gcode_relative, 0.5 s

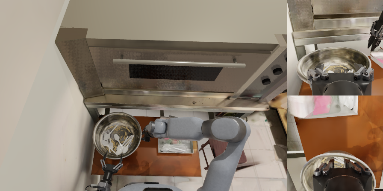R 407 36 163, 12 30 -95, -99 8 -10, 29. L 298 206 164, 95 -15 -26, -16 -99 -1, 90. Camera 59 50 1316, 50 -1 -87, 1 -100 2

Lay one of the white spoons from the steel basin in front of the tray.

T1 G91 G1 X2.9 Y34.1 Z-6.8 A-1.8 B-2.0 C21.0 S22.3
